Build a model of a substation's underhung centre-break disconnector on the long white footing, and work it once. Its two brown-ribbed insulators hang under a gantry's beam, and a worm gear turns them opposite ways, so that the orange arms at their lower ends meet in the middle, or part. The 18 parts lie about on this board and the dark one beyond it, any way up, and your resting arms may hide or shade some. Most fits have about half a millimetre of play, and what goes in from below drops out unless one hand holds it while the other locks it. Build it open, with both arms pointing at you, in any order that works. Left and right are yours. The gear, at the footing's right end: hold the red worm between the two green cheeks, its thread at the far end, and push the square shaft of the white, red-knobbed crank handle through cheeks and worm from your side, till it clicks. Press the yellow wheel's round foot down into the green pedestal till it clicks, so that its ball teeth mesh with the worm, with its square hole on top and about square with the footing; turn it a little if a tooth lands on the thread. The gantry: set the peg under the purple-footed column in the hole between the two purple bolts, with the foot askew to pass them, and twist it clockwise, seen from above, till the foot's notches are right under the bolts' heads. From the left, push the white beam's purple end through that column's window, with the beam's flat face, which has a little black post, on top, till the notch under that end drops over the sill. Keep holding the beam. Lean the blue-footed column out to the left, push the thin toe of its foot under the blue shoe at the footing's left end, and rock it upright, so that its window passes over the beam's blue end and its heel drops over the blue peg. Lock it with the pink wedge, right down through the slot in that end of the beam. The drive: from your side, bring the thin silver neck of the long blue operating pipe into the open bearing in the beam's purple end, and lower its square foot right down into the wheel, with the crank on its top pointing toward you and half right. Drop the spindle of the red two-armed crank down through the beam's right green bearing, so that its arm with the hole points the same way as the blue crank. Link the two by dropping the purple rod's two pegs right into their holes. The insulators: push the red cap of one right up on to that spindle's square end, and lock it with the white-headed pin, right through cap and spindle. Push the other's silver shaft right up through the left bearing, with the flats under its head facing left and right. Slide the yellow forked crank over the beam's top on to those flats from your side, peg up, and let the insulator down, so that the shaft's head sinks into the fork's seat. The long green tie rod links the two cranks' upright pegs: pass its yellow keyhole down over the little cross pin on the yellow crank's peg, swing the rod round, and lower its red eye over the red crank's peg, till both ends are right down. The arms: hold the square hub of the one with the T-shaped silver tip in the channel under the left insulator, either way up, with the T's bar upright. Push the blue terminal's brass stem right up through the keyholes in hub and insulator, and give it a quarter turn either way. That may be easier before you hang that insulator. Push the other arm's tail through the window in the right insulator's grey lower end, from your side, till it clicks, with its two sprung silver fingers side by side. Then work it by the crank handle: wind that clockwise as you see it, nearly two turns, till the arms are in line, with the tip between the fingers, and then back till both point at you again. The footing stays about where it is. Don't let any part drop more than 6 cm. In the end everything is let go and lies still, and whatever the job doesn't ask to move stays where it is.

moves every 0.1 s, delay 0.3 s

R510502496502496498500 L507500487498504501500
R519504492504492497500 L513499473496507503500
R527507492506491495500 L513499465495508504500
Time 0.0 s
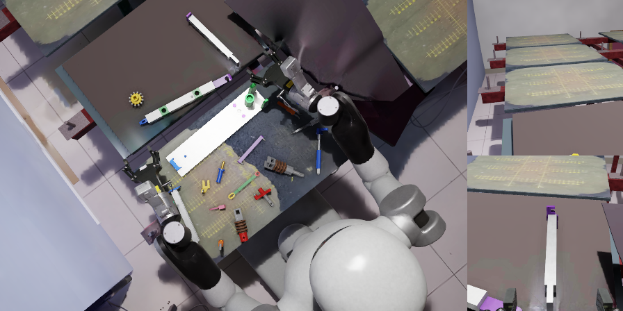C586 R519788344428530563566502575070e620808256 L431781274452527583587501550070e497806161

R518507495503495496500 L508501478497505502500
R518507495503495496500 L507503478496505503500
R521506491504492496500 L513503472495509503500
R527509491505491495500 L512502465494510504500e491480448
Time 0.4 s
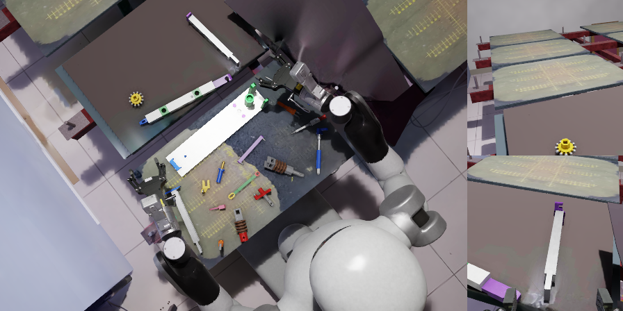C586 R527789341423529557558494581070e631805256 L436780264459529586591506541070e495804149

R528509490506490495500 L511504465494510505500e492475447
R529510490506490494500 L511506464493511506500
R526510491504492495500 L510507469493510504500
R527509490505491495500 L509508469493510504500
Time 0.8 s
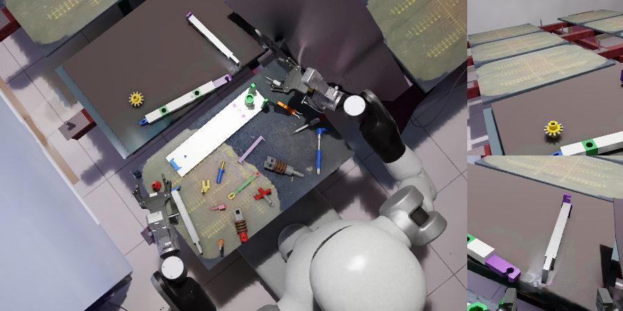C586 R535790337417529548546485588070e644800255 L442781252471533590596513527070e493798133

R530509488506489494500 L511508467493512505500
R526510493504492494500 L507508473494509504500
R527511492505492495500 L506508473494509504500
R532510488506489494500 L508509468493512505500
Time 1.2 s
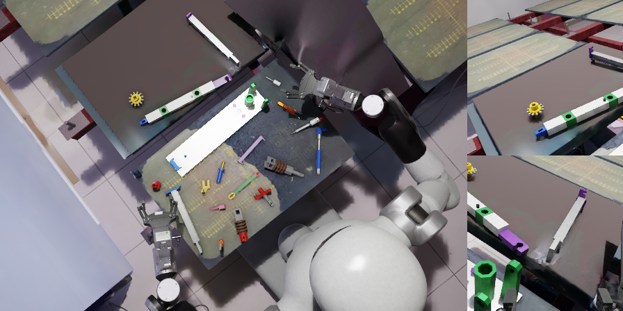C586 R546793332412530537530475592070e656793251 L447783239484539591597521508070e493789118

R526510493504493495500 L503509475494508504500
R525508493505492495500 L502510477494509503500
R530509488506489494500 L505511474493513504500
R525508494504493495500 L500509479494508504500
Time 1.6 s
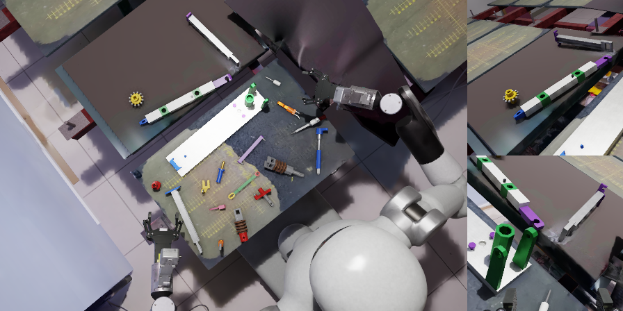C586 R556795328410534529517466593070e663787247 L450786229494546589596527493070e496781109

R525508493504492496500 L500510481494508504500
R529508489506489495500 L503512477493512505500
R524508494504493496500 L500509482495509503500
R520506494503494496500 L498509486496507503500e493478491
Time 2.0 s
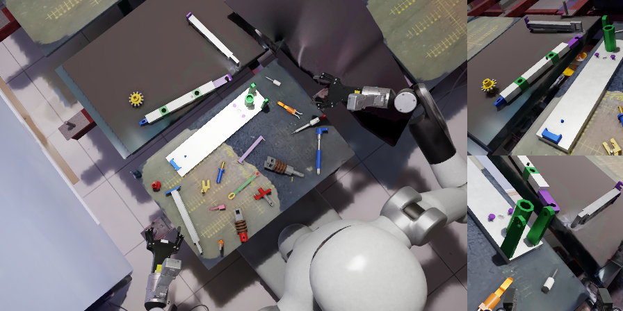C586 R565798323409537518501459591070e667783245 L452789220506553585592531475070e496776105

R521505493504492496500 L499509487495508503500e491474490
R520505494504493496500e511483500 L500511486494508502500
R516505495503495497500e512481500 L500508489496507502500
R510505496501497498500 L498505494498503502500e496484495
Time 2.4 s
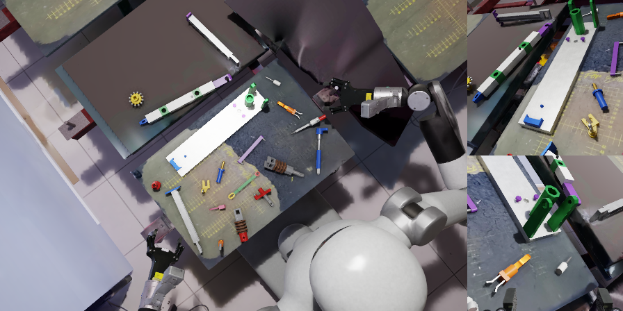C586 R575800320410542509487453587070e670780243 L452793213514559580586533461070e494770102

R504503499 L497505496498503502500e493480495
L499509494497505501500
Re506487503 L498508494497505501500
Re507485503 L498507495497504501500
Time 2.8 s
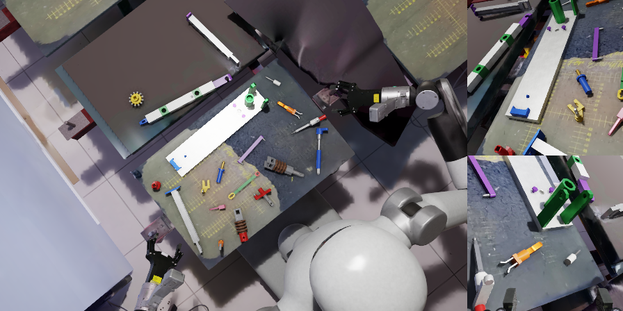C586 R579801319410544506482451585070e673775243 L452795210517562576582534453070e491764100

R502503499 L498507496497504502500e490482499
L498507496497505502500e490480499
L498507495497504501500
L499504498
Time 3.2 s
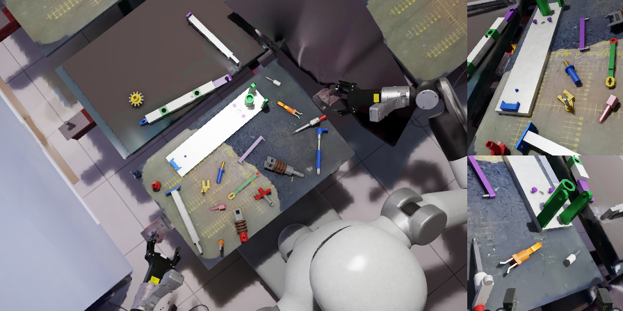C586 R579801319410544506482451585070e674773244 L451798209521565573578534447070e488760100

Re503494501
Re502495501
hold
hold
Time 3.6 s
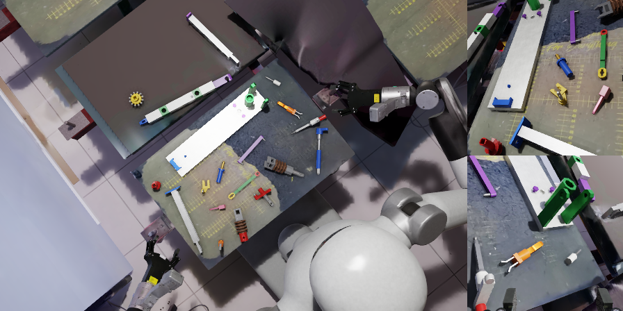C586 R579801319410543506482451585070e674772244 L451799208523567571576534444070e486756100

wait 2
R501499492492502498500 L501500492501495495500
R502499484485503496500 L501499484502489490500
R502498480483502495500 L501499480502486488500
R503498480482503495500 L502499481502486488500e526497488
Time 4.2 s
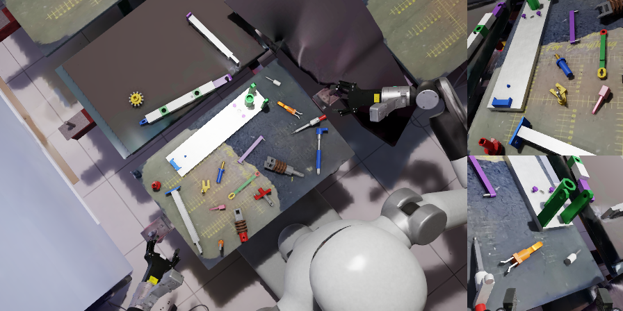C586 R579801318411545505483456588070e675770244 L451800207523566571578532446070e489756099

R502498480482503495500e508480501 L502499481502486488500e525492488
R502499479482503496500e508478502 L502502479501486488500
R503501479482502495500 L502501480502486489500
R503500479482502495500 L502500480502486489500
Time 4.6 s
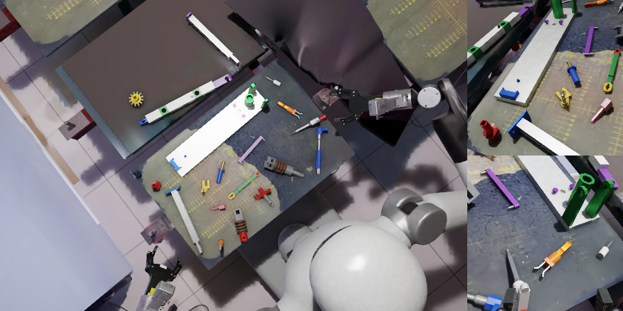C586 R580800310414550497486481597070e677766243 L452799199519560578591518463070e498758095

R502498482484502495500 L502499482502487489500e524492492
R502499484487502496500 L501499485502489491500e519489494
R501499487489502497500e504484502 L501501486500491493500
R500499493494501499500e504483503 L501500492500495496500
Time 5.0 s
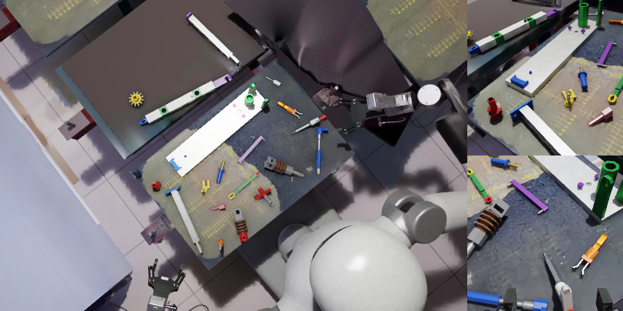C586 R582800302417554486489508599070e679760244 L453799192513555583598503482070e508757092

R501502493495500498500 L501499495501496497500
R501501492493501498500 L501499494501495496500
R501499492493501498500 L500499492501495495500
R501499492493501498500 L500499492501495495500
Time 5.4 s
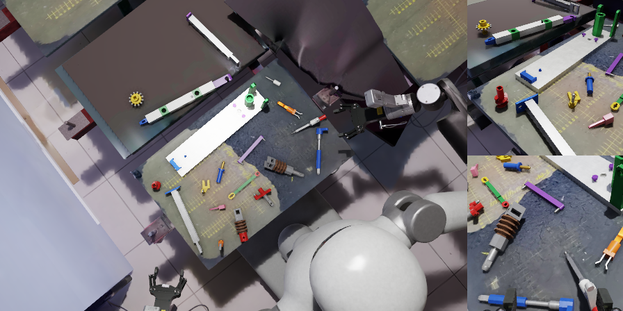C586 R582800298418554482492520598070e680756244 L453799188510554584600496491070e513755091

R500499492493501498500 L500500492501494496500
R500499494496500499500 L500500494501496497500
R500500497 L500499498
hold
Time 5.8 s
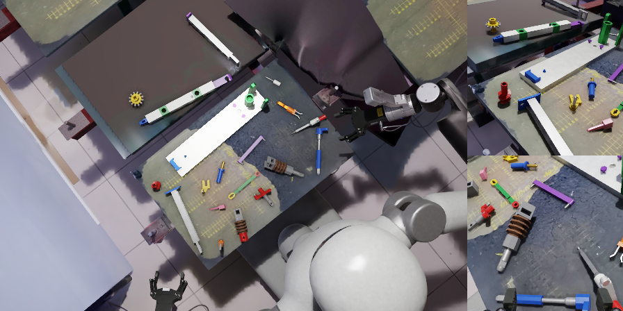C586 R582799295419555478494530595070e680755244 L453799185507552585599489499070e516755091

hold
hold
R510499493504495496460
R520497487508491492460
R519499493510490492471
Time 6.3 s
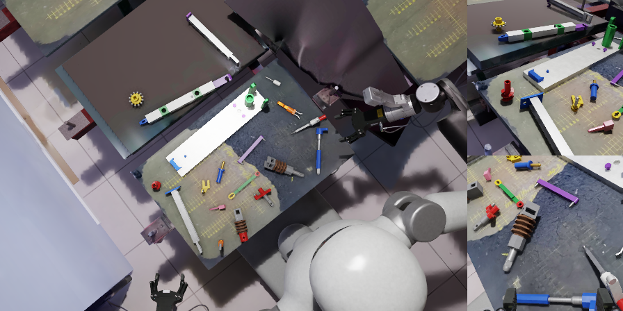C586 R582799295419554477494531595070e680754244 L453799185507551586599488500070e518755091

R515503500510490492490
R510506506510489491500
R505507509510489491500
R501510515510489492500
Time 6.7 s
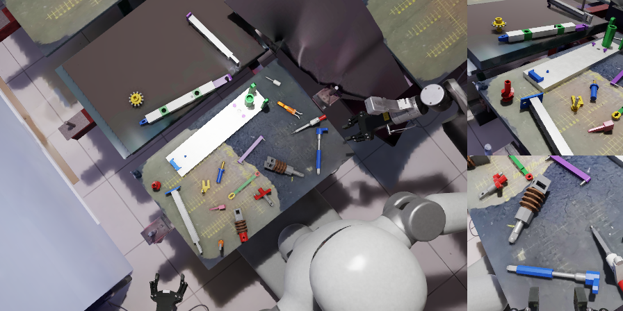C586 R590800292430566474483520597030e681752244 L453799185507551586599488500070e518755091

R498513519509489492500
R494515524509489491500
R491515524509490492500
R492511517506493495500
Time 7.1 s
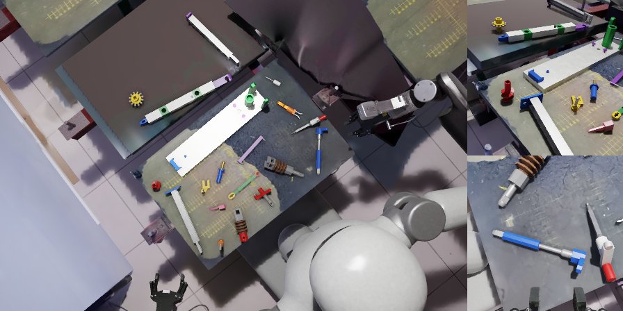C586 R591804297443578475470509595029e679749253 L453799185507551586599488500070e518755091

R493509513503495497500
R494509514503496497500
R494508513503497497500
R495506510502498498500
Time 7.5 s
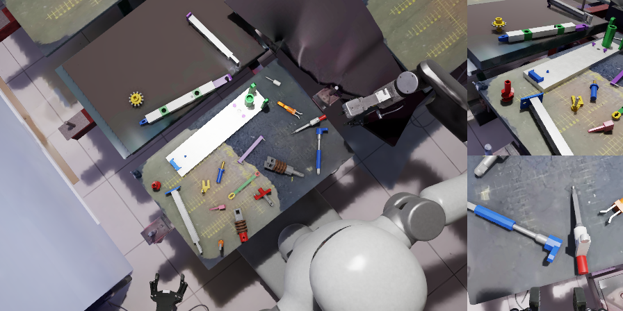C586 R588809305452585477460503592029e675746264 L453799184507551586599488500070e518755091

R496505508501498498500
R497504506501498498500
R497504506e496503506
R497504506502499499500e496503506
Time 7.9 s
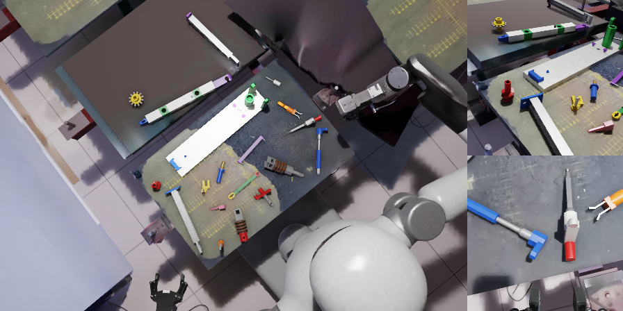C586 R586811310456587477457502590029e672745269 L453799184507551586599488500070e518755091

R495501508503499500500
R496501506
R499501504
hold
